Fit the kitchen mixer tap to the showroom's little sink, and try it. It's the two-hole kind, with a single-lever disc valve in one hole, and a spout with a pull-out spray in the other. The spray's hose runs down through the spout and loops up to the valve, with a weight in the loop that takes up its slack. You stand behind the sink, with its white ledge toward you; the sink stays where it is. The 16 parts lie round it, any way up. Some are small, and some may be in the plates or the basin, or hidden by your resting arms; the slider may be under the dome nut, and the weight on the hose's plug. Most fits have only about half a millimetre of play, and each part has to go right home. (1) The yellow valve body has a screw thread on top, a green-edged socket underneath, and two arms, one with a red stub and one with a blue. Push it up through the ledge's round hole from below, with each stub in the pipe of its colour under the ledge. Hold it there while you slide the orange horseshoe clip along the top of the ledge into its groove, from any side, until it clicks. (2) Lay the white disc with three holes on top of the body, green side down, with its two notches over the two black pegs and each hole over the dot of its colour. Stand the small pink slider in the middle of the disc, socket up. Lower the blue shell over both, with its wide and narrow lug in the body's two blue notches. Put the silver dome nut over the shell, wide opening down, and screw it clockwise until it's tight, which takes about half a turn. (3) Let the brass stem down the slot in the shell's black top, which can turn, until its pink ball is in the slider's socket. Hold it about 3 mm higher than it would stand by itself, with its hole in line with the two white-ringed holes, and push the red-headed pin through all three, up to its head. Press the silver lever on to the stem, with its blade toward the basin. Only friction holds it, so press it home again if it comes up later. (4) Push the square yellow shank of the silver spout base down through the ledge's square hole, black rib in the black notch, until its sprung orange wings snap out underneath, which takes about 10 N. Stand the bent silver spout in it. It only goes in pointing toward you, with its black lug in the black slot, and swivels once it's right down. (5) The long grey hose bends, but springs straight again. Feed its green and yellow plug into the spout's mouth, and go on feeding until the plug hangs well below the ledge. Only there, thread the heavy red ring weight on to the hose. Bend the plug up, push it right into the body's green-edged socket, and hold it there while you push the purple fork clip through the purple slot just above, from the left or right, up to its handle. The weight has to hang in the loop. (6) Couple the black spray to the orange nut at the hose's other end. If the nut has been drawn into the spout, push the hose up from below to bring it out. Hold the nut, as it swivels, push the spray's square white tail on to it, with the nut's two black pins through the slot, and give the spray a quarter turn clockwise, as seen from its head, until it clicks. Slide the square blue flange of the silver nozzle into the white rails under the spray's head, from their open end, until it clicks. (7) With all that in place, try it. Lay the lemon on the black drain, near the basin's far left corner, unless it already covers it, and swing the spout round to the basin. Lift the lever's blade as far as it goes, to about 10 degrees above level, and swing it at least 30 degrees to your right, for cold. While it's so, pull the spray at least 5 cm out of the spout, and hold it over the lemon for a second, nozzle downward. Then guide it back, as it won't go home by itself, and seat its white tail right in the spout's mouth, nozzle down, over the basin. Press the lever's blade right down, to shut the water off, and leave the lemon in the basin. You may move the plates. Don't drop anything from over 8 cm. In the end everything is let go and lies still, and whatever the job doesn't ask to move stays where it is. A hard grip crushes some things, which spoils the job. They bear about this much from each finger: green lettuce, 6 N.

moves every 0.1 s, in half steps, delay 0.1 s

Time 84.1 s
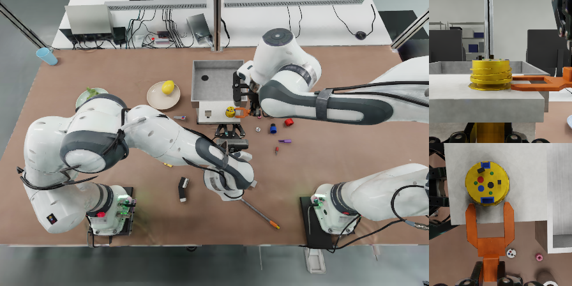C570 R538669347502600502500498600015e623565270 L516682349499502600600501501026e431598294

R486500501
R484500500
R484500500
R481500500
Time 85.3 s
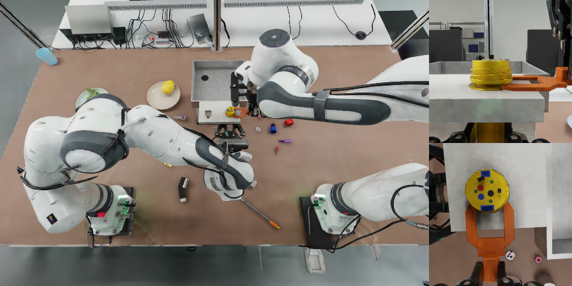C570 R536669347503600503500497600015e623565271 L516682349499502600600501501026e431598294

R468500499
R466500498
R463500499
R462500498
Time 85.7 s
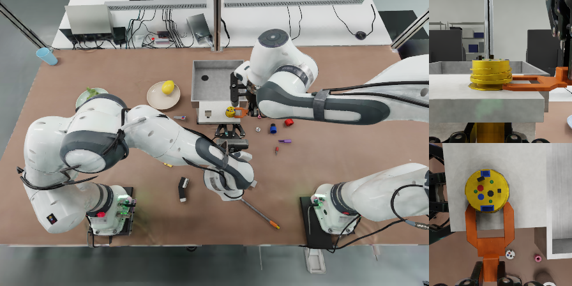C570 R536669347504600503500497600015e622565272 L516682349499502600600501501026e431598294

R459498499
R454498498
R455498497
R456498495
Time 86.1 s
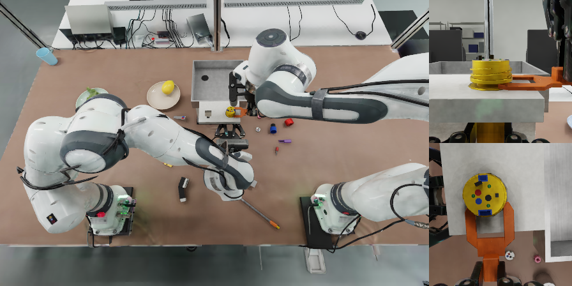C570 R535669347504600503501497600015e622565273 L516682349499502600600501501026e431598294

R459498494
R456498492
R453498493497498505490
R450498493497498505490
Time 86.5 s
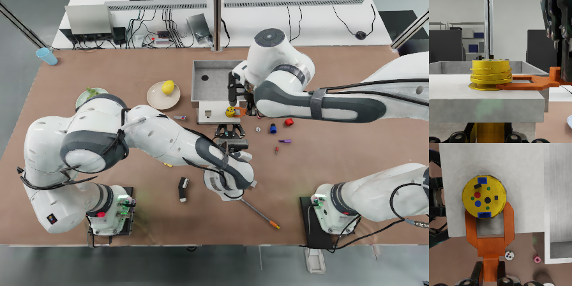C570 R535669347504600503501497600015e621566273 L516682349499502600600501501026e431598294

R449498492497498505490
R446498493497498505490
R443498494497498505490
R500500500500500500490
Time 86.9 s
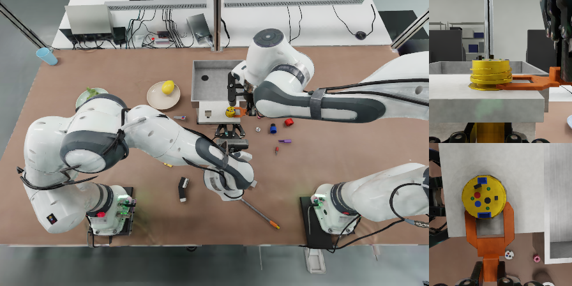C570 R535669347505600503501497600015e621566274 L516682349499502600600501501026e431598294

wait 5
R499500497
R499500497498500503490
R498500496
R498500496497498505490
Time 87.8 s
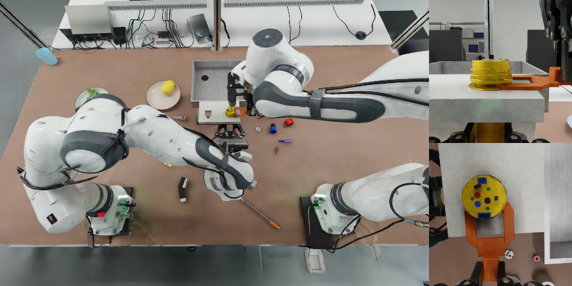C570 R535669347506600503500497600015e621566274 L516682349499502600600501501026e431598294

R497500493496498507490
R497500493496498507490
R496500495495498509490
R496500495493498508490
R496500495495498509490
R496500495496498507490
R496502495500498507490
R497502493503498507490
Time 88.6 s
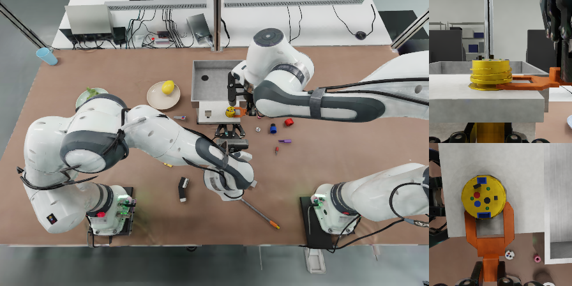C570 R535669347505600503501497600016e621566274 L516682349499502600600501501026e431598294

R497502493500498507490
R495502492496498507490
R496500491492498505490
R496500491488498504490
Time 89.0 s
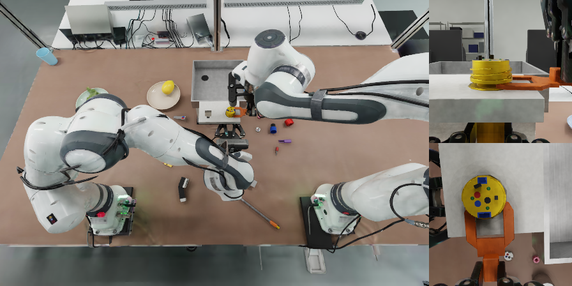C570 R535669347504600504501496600016e622566273 L516682349499502600600501501026e431598294

R496498491492498505490
R496498491495498504490
R495496492498496503490
R497496493502496504490
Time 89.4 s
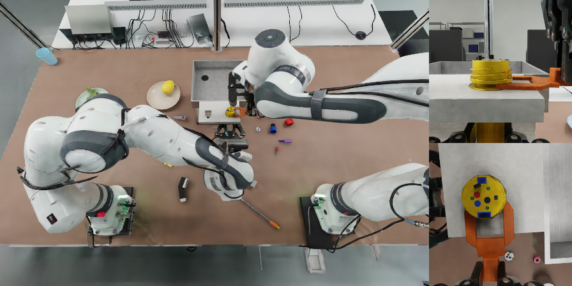C570 R535669347504600503501497600016e622566273 L516682349499502600600501501026e431598294

R496496495498496503490
R496496495495496504490
R496498495495496504490
R497498493495496504490
R497498493495496504490
R497498493495496504490
R497498493495496504490
R497498493495496504490
R497498493495498504490
R497498493
R497498493
R497498493
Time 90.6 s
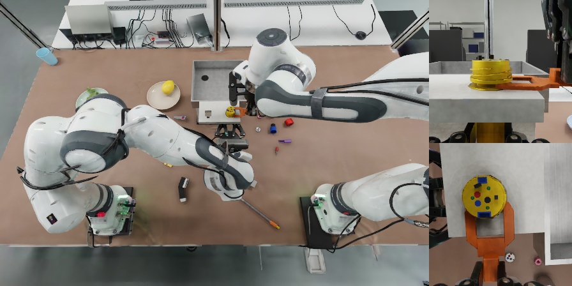C570 R535669347503600502500498600016e622566273 L516682349499502600600501501026e431598294

R497498493
R497498493
R497498493
R497498493
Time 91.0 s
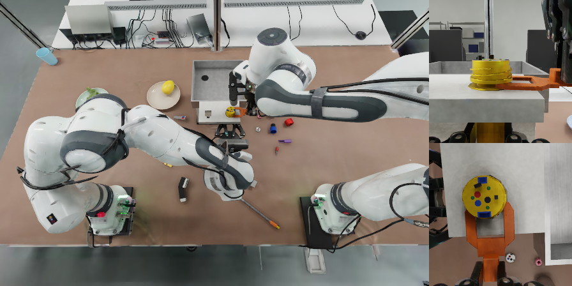C570 R535669347502600502500498600016e622566273 L516682349499502600600501501026e431598294

R497500493502498501490
R496500491497498501490
R496500491491498499490
R496498491493498500490
R496496491496500500490
R496494491503500499490
R496492491510500499490
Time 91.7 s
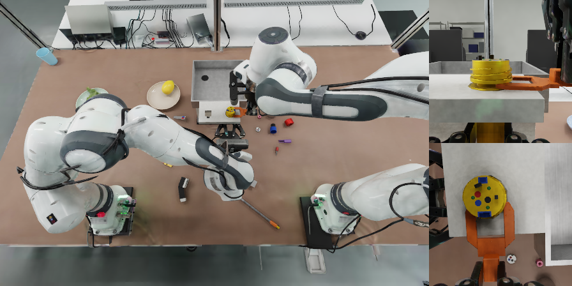C570 R535669347501600501500499600016e622566273 L516682349499502600600501501026e431598294

R497492493508500498490
R498492496505500499490
R497494498499500497490
R496496500492500498490
R496498500495500497490
R496500500
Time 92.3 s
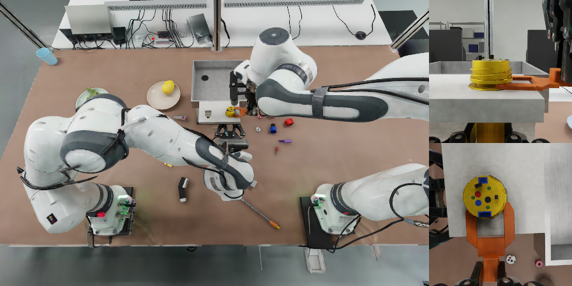C570 R535669347501600501500499600016e622565273 L516682349499502600600501501026e431598294

R497500498502498497490
R498502496508500498490
R498500496505498496490
R496498495500498496490
R496498495
R496498495
R496498495
R496498495
R496498495
R496498495
R498498496
R498498496
R496498495
R494498494
R491498495
R489498496
R487498495
R484498495
R481498496
R480498495
R477498496
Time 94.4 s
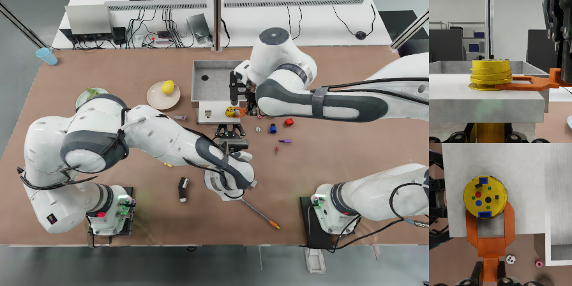C570 R534669347501600501500499600015e622565273 L516682349499502600600501501026e431598294

R476498497
R483498501
R480498502
R478498501
